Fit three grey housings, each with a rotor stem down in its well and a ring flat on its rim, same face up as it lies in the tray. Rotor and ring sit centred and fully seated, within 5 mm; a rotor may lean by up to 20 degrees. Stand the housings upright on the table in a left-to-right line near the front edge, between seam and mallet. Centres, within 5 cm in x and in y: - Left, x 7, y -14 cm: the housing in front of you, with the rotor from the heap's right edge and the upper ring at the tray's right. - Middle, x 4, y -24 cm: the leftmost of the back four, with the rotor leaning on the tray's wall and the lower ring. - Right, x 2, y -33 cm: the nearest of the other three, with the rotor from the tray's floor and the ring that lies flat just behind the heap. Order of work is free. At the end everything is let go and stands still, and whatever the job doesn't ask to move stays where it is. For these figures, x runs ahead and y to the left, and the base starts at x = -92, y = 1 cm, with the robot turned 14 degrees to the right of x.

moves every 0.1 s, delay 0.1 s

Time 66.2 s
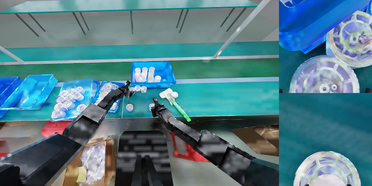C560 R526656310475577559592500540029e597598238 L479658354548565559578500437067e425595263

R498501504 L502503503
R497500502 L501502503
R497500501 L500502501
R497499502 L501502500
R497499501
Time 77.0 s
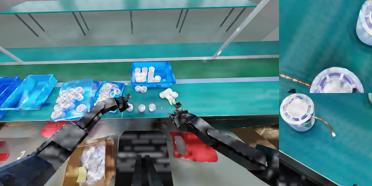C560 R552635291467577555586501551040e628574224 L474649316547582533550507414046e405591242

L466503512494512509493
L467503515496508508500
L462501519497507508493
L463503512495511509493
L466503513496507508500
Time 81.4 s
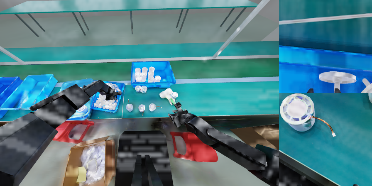C560 R552635291467577555586501551040e628574224 L443665333525597499494501400017e407571282

L500508491
L501508491
L500508491
L500507491
L501507491
L501507491
L501507491
L501507491
L501507491
L501507491
L501507491
L501507491
L501507491
L501507491
L501505493
L500503496
L501501498
L499498500
L500497498
L500495498
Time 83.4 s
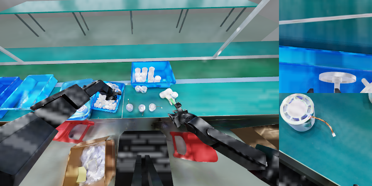C560 R552635291467577555586501551040e628574224 L443665332525597498494500400017e407570282

L501494498500502499500
L499495496501503499500
L498496495501505500500
L493498493500507501500
L489500493500505501500
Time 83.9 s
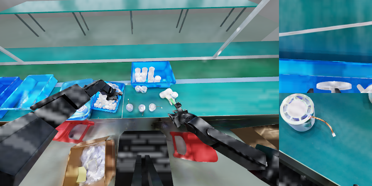C560 R552635291467577555586501551040e628574224 L446664331526596496488499401017e407570282

L490498497500503501500
L491498498
L493498499
L492498499
L493499499
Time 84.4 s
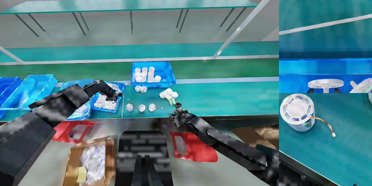C560 R552635291467577555586501551040e628574224 L445664330526596495484499401017e407569283

L492499499
L494499499
L496499499
hold
hold
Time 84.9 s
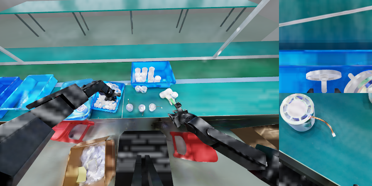C560 R552635291467577555586501551040e628574224 L443663329525597495484499401017e406569283

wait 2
L500503499
L501505499
L501507498
L502508497
L502509497
L502509497
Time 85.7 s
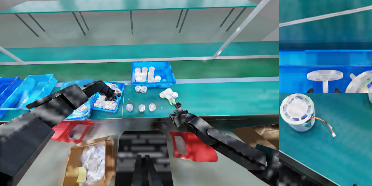C560 R552635291467577555586501551040e628574224 L443664330525597496484500401017e406569283

L503508497
L505508497
L507506498
L507505498
L508504498
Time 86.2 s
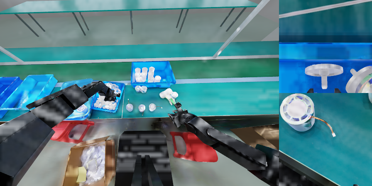C560 R552635291467577555586501551040e628574224 L441665330525597496485500401017e406569283

L508504498
L508504498
L506504498
L502503498
L499502498
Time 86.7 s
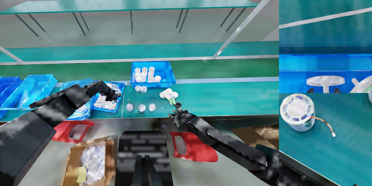C560 R552635291467577555586501551040e628574224 L444666330525597496484500401017e407569283

L500502498
L500501498
L500501499
hold
hold
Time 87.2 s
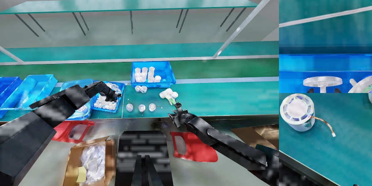C560 R552635291467577555586501551040e628574224 L443666329525597495484499401017e407570283

hold
L500500500500500500483
L500500500500500500483
hold
hold
hold
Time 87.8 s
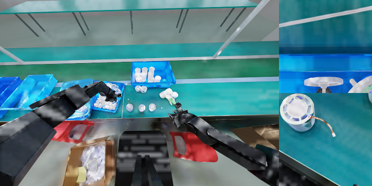C560 R552635291467577555586501551040e628574224 L443666329525597495484499401002e407570283

hold
R491499502499502507500 L498496501
R481499503497505514500 L497491501
R477499505496507518500 L496485502
R479500505496507518500 L497480504
R483503505496506516500 L494473505
R483504504496506516500 L495469504
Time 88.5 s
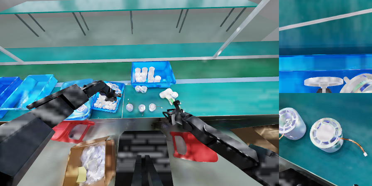C560 R542633293451568555586527544040e624579222 L444662328524597493483498401002e405569282

R482504504496507516500 L502470503502499496498
R482504504495507516500 L508474499502498493498
R481504503495507517500 L510478494501497493498
R482504504495507517500 L510480492500497492498
R482505503495507516500 L513481492500497490498
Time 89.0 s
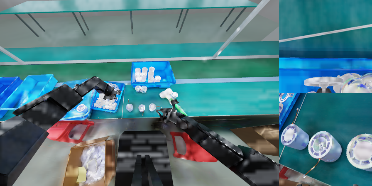C560 R530632296437553556576556533040e617585220 L448651327532595495486499401002e400568277

R482505505495507516500 L514482492501497490498
R481505504495506517500 L515484490501497490498
R482506504495507516500 L515485489500497489498
R483507504494507516500e475515490 L515484490500497489498
R482505504495507517500 L515483491500496490498
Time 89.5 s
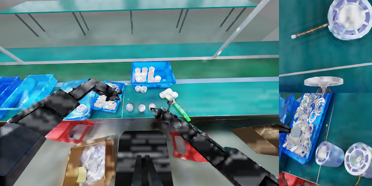C560 R520631298430538560560577522040e608592217 L457645322547588495490500401002e397570271

R482506504494507517500 L515483491500496490498
R482507503494506516500 L515484490501497489498
R482507505495507516500 L514484490500497489498
R481506505495507517500 L514484490500497490498
R481506505495507517500 L514485493501496491498
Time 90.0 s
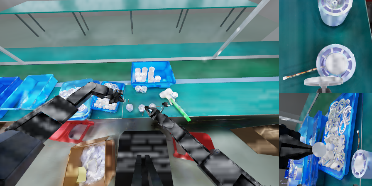C560 R509629300427519565534593511040e596599214 L468638316564577496495499400002e395573265

R482506506495506516500 L515485492500496489498
R482506507494506517500 L516488493500498492498
R483506507495506516500 L517490496500498495498
R489507506497504509500 L512491500501499497498
R492506509498500503500 L512493500
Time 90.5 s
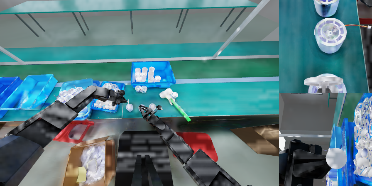C560 R499629301430501572503600502040e582604213 L475634312573568500501499400002e395576260

R493502512 L511495501
R492500513500498500500 L512494500
R490500509 L510495500
R491501507500498501500 L509495499
R492501506 L509496499
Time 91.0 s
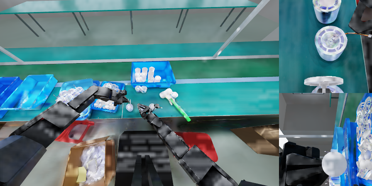C560 R496630304430500571501600501040e578605216 L479633312574568500501500400002e397577260

R492501507499498501500 L509496499
R491500507 L508496499
R493500506500498500500 L507495499
R495500504 L506496499
R498501502e497501501 L505497499
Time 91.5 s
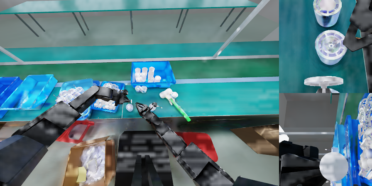C560 R492630306428500570500600500040e576606219 L481633312574568501501500400002e398578260

R498501502 L504497499
R500501503 L504497499
R501502502 L504497500
R502502502 L503497500
R502501502 L502498500
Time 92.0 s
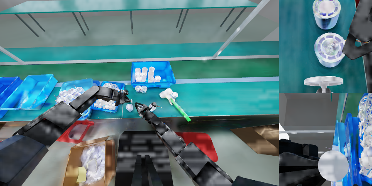C560 R491630306427500569499600500040e575606220 L482632312574567500501500400002e398578260

R502501502
R501500502
hold
hold
hold
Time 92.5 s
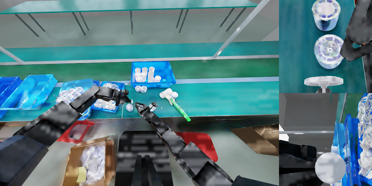C560 R492630307428500569500600500040e575606220 L482632312574567500500500400002e398578261

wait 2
R495501505500498500500
R491501509500497500500
R491500508
R489499505500497501500
R489502502499496501500
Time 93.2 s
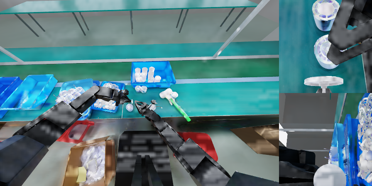C560 R490631310426500567501600501040e575607224 L482632312575567500500500400002e398578261

R490501505
R488499504500498501500
R487500501499497501500
R489500500499497501500
R491499500
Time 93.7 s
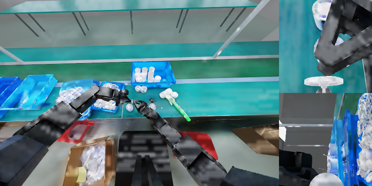C560 R488631313423501564501600500040e573607228 L482632312575567500500500400002e398578261

R491499500
R491499499500498501500
R492499498
R494500498
R494500497
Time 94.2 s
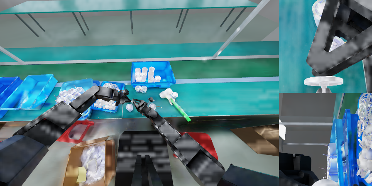C560 R487632314422501563501600500040e573607229 L482632312575567500500500400002e398578261

R494500497
R495498498
R497498499
hold
hold
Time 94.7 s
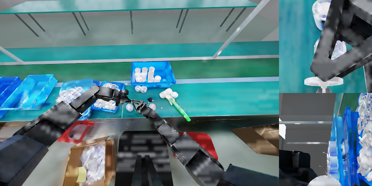C560 R485632313422501562501600500040e572607229 L482632312575567500500500400002e398578261

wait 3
R500499500500500500484
R500500500500500500484
R500501500500500500493
R500501500500500500495
R500500500500500500495
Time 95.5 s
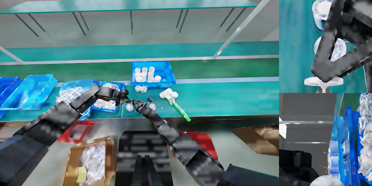C560 R485631313422500562501600500030e572607229 L482632312574567500501500400002e398578260

R500500500500500500495
R500500500500500500505
hold
hold
hold
L499501500500500500514
L500500500500500500514
L499501500500500500512
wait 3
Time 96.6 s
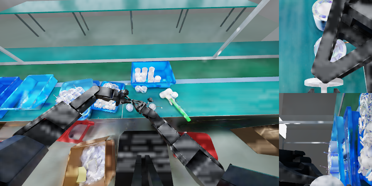C560 R485631313422500562501600500030e572607229 L482632312575567500501500400015e398578260

hold
R506501500 L487501501
R512501499 L475502501
R514503498501499493500 L466505506500499504500
R516506497503497486500 L461508509500497507500
R515503495506496483500 L468508514501496510500
R512502493506495483500 L475507516501496511500
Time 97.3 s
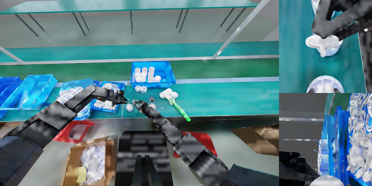C560 R489634313421509560512599501030e576606230 L474633312573568499500499400015e395576260

R509500493506495483500 L479505520501497511500
R510500494507495483500 L479506523501497512500
R511499494507495483500 L481508522500496513500
R511500495506495482500 L485509519500496513500
R510498496506495483500 L487509519500497512500
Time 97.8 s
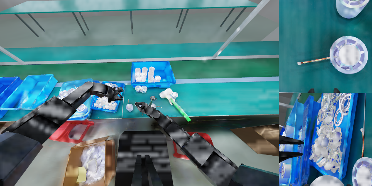C560 R493637309422530556542590511030e584604230 L464637320556583505506501400015e394573263

R509497496507495484500 L491508519500498511500
R509498496507494483500e510497502 L491508520500498511500
R511500495506494482500e509497502 L489508520500498512500
R510499496506496484500 L488509520500497512500
R510500495506495483500 L489509520500497512500
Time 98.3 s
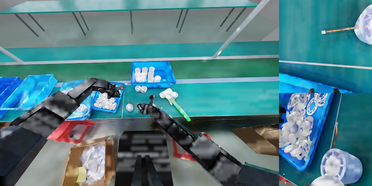C560 R497639307430548553566571523030e588603232 L457641329538592507511503401015e398572269

R510501496506495483500 L488510520500497513500
R510499497506495483500 L488509520501498513500
R510500496506494483500 L489508520501498512505
R509500495506494483500 L488508519500497512505
R511502496506495482500 L488509520500497513500
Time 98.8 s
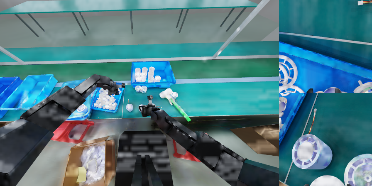C560 R500641305441562552581548533030e590602236 L452645337519598509514506401017e402572275

R509501495506495483500 L488509520500497513500
R508502496505495483500 L489509519500497512500
R508502497505495483500 L488510518500498513500
R507502499506494483500 L489514515500500510500
R507503499505495484500 L493516512500502507500
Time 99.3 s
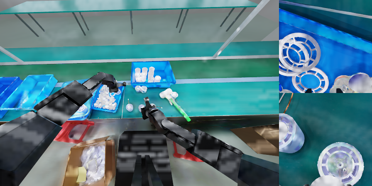C560 R505643303461575554589514544030e590601242 L445650346496599510517510402020e410571284

R506504500503497489500e499500504 L493511507499501505500
R502508503502498496500 L495508505499501503500
R502513506501499498500 L496506506500502501500
R502515506 L497506505500503502500
R501511507499500499500 L497505504500502502500
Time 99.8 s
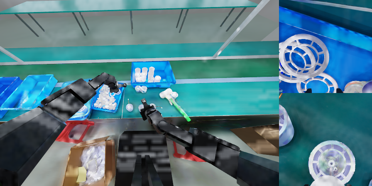C560 R505645303467576556587501550030e589601245 L443656348492599509514511402020e414570288

R501508508 L499504504500502501500
R502507509501500499500 L498504505
R502508508 L497503505500502502500
R501509507500499499500 L498503504500502502500
R501506505 L498501504
